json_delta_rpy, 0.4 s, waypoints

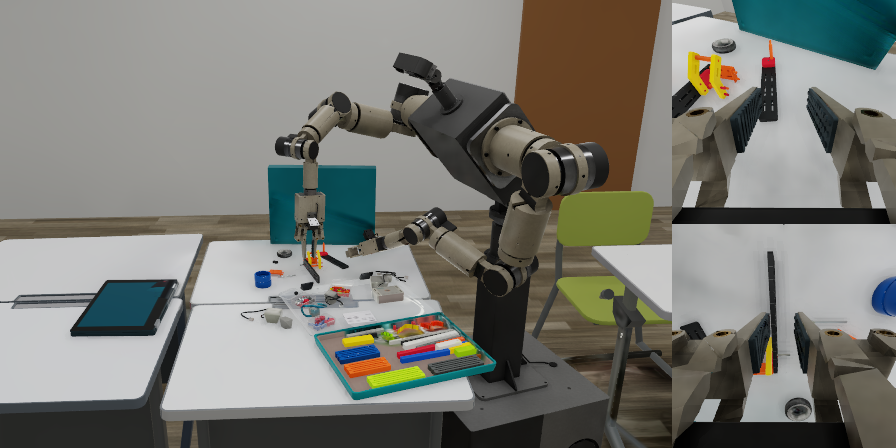R 452 -125 75, 5 5 -100, 100 -1 5, 21. L 305 -120 58, 19 -86 -47, -98 -21 0, 38. Camera 993 1618 833, -32 -88 -34, -94 34 0

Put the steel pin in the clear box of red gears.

{"right": {"position": {"x": -0.2, "y": 0.1, "z": 0.2}, "rotation": {"roll": 0.1, "pitch": 0.0, "yaw": 0.0}, "grip": 0.30}, "left": {"position": {"x": -28.1, "y": 27.7, "z": 21.8}, "rotation": {"roll": -0.4, "pitch": -0.2, "yaw": -4.6}, "grip": 0.52}}
